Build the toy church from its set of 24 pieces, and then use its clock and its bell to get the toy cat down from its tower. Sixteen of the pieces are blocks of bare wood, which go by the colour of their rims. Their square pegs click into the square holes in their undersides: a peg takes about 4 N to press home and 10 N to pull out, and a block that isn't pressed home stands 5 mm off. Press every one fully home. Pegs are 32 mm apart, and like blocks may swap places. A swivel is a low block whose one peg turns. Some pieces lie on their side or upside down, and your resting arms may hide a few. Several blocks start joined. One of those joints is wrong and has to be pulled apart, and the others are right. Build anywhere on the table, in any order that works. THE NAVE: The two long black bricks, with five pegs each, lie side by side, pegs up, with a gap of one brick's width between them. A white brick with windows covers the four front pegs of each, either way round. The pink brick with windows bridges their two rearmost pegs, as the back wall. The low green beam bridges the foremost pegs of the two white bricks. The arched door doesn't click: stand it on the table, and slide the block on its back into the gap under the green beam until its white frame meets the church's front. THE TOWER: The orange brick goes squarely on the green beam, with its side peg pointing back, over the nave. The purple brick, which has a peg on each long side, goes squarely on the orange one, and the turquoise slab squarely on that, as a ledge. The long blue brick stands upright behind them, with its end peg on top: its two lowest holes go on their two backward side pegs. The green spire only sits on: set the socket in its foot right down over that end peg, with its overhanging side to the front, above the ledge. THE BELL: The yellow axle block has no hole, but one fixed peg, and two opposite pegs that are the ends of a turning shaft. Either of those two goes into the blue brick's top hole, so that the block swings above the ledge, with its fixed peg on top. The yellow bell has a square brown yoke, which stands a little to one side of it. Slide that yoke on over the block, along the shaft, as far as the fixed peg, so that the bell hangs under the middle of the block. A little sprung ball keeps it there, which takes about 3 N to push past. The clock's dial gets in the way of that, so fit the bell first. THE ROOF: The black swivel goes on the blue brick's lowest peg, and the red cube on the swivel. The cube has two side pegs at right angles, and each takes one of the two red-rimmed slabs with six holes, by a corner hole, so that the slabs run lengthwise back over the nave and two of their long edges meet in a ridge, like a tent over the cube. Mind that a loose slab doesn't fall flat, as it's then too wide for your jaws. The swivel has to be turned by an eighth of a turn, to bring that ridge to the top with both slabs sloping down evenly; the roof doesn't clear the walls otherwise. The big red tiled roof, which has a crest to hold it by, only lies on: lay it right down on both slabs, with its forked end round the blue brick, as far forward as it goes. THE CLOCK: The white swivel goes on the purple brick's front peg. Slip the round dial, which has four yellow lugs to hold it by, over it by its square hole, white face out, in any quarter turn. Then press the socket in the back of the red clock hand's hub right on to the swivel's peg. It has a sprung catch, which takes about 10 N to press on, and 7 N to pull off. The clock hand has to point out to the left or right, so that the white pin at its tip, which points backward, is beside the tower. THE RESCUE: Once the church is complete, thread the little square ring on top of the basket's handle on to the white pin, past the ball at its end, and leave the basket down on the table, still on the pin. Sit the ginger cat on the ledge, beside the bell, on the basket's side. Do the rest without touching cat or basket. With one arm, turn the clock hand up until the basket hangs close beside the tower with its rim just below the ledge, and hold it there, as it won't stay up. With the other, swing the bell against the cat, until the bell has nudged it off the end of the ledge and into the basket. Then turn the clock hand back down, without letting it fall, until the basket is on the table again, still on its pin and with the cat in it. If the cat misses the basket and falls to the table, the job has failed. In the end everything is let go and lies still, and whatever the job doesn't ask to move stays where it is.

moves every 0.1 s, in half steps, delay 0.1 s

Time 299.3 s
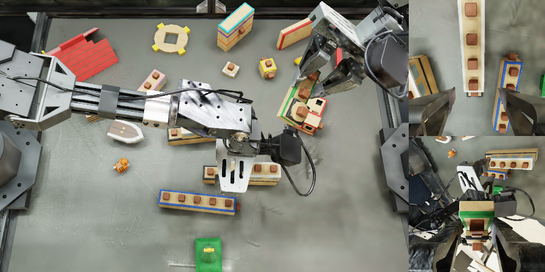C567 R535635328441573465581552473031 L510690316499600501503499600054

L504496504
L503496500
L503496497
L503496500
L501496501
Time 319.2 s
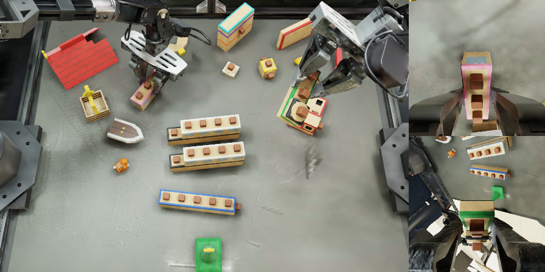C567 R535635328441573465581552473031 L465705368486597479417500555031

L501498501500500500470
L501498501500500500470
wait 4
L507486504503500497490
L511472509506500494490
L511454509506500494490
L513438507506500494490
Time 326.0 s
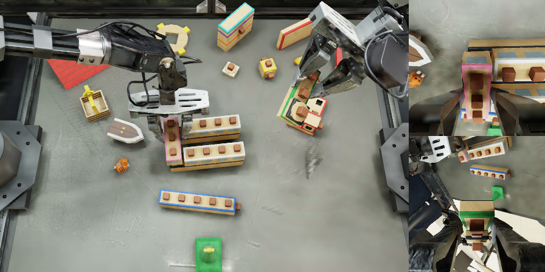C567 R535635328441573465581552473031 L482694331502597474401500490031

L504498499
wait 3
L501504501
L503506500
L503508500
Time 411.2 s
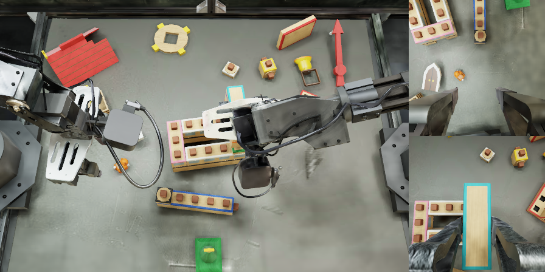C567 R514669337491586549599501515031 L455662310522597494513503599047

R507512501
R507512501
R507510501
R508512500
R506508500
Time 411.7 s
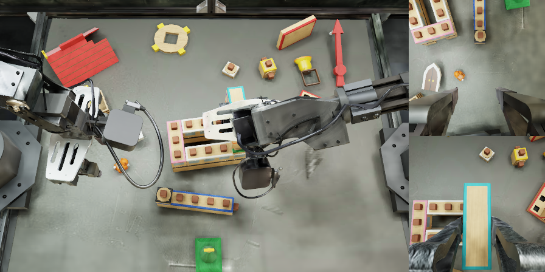C567 R514670337492586550599501515031 L455662310522597494513503599047

R501504499
R501502501
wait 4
R501500499
R500500497
hold
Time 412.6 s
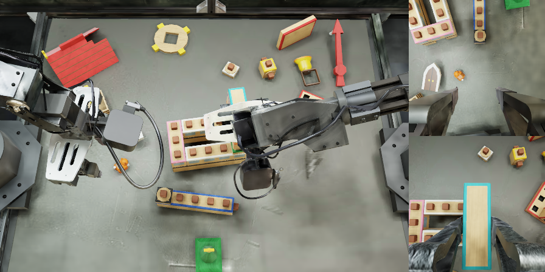C567 R515670337492586550599500516031 L455662310522597494513503599047

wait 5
R500502500
R500506500
R497506500
R500510500
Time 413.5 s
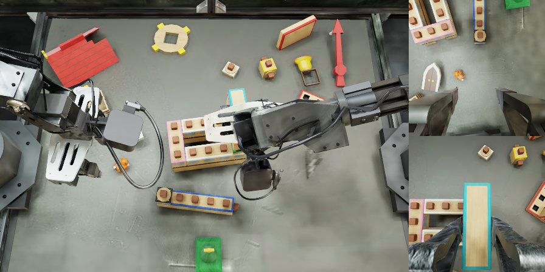C567 R515671336492586550599500516031 L455662310522597494513503599047

R500508500
R503512500
R503512500
R504510499
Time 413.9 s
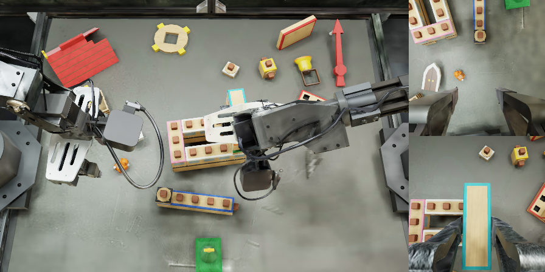C567 R515671336491586550599501516031 L455662310522597494513503599047

R503512500
R503512500
R503512500
R501510499
R503510500
R501508499
R501508499
R501510499
R501508499
R501508499
R501508499
R501510499
R501510499
R501510499
R501510499
R503510500
R501508499
R501508499
R501510499
R503510500
R504508501
R506510500
R506508503
R507508501
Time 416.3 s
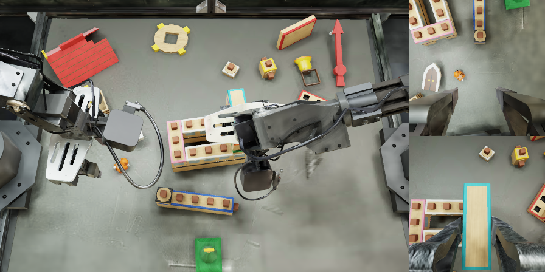C567 R515671336491586551599501516031 L455662310522597494513503599047

R508508503
R507508501
R506508503
R506508500
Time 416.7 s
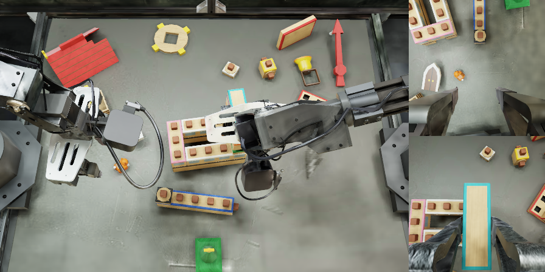C567 R515671336490586550599502517031 L455662310522597494513503599047

R506508503
R507508501
R507508501
hold
hold
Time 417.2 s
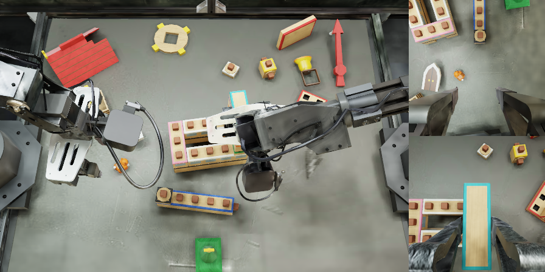C567 R516672336492586550599501516031 L455662310522597494513503599047

R499496501
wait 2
R500504500500500497490
R501508501
R500508500
R503512500499502496490
R501514499
R504516499
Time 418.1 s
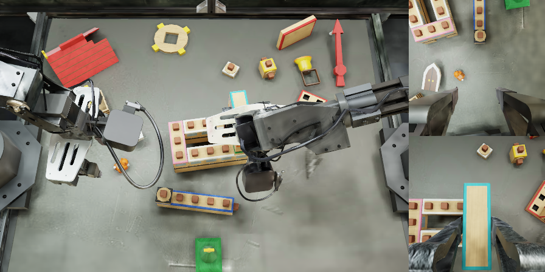C567 R516673336492586550599500516031 L455662310522597494513503599047

R504520499
R506522497
R506522497
R506526497497502494490
R506528497497502494490
R507528496497502494490
R507528496496502496490
R509530494497502494490
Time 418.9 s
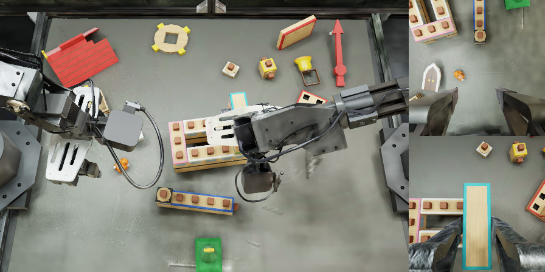C567 R516674336493586550599499516031 L455662310522597494513503599047

R509530497497502494490
R510530499496502493490
R510530499496502493490
R509528497497502494490
R509530497497502494490
R509530497497502494490
R509530497497502494490
R509530494497502494490
R509530497497502494490
R509530497497502494490
R509530497496502493490
R511530497496502493490
R509530497497502494490
R507528496497502494490
R509528497497502494490
R510530496497502494490
R506518497497500497490
R503506500499500499490
R500500500
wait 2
R501504501
R501506501
R500504500500500500517
R501506501500500500517
R500504500500500500514
R497496500
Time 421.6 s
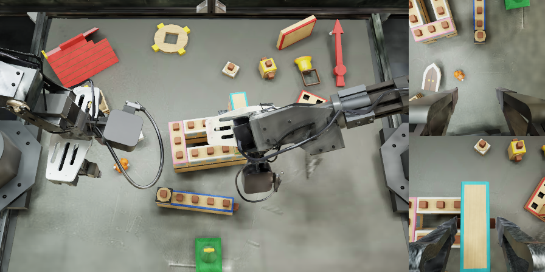C567 R517675336495587549599497515046 L455662310522597494513503599047

R496494499
R497494500
R496496499
R496482493501498504500
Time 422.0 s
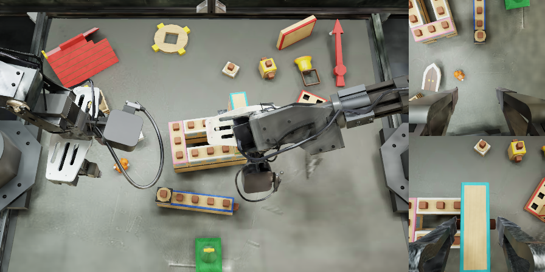C567 R516675336495587549599497515047 L455662310522597494513503599047

R494474489500498506500
R496472487500500506500
R492466486499500507500
R489462483500498508500
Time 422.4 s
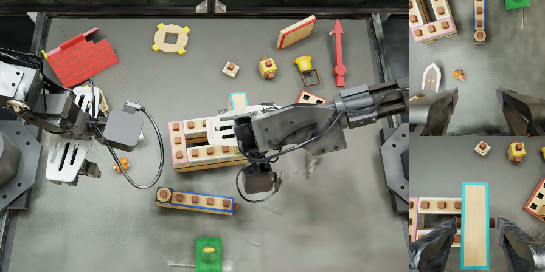C567 R516673336494587550599498515047 L455662310522597494513503599047

R490464484499498507500
R493462479499498507500
R496462479
R496456476
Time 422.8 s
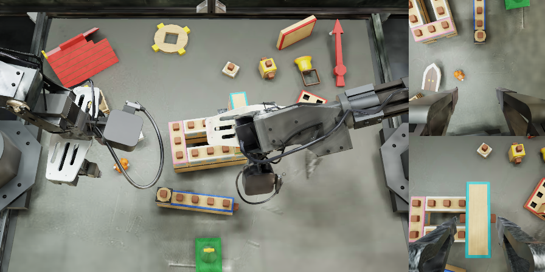C567 R516669334493586550599500515047 L455662310522597494513503599047

R496460476
R496456482499500507487
R493454484497500508487
R490454487497502511493
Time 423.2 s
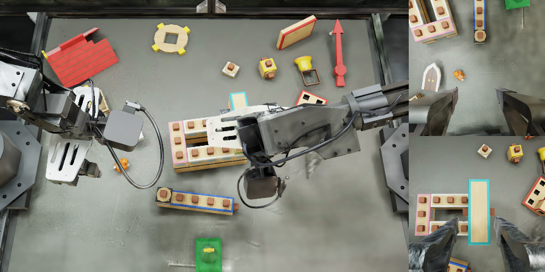C567 R516664331492586550599501515038 L455662310522597494513503599047

R492464489498500510500
R490476501497502514500
R486480514497504520500
R486484525497508523500
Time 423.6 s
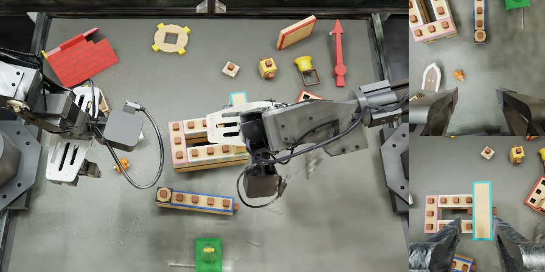C567 R514660331487586549599506514035 L455662310522597494513503599047

R487488532497510523500
R488490537495508524500
R490490535495508524500
R488490534495508524500
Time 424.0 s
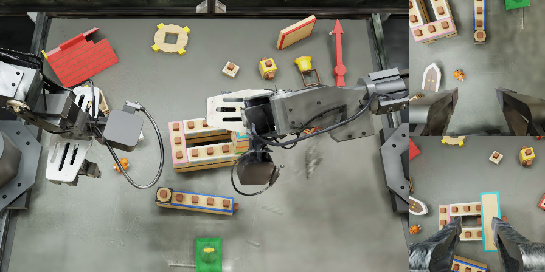C567 R512659336478585548598520509035 L455662310522597494513503599047

R490490535497508523500
R490488532497508523500
R491488534495508524500
R491486534495508524500
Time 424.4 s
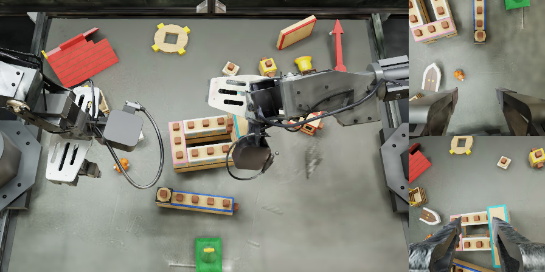C567 R510658341469583547595532505035 L455662310522597494513503599047

R493488532495508524500
R494488531495508524500
R494486534495506524500
R494484534494506525500
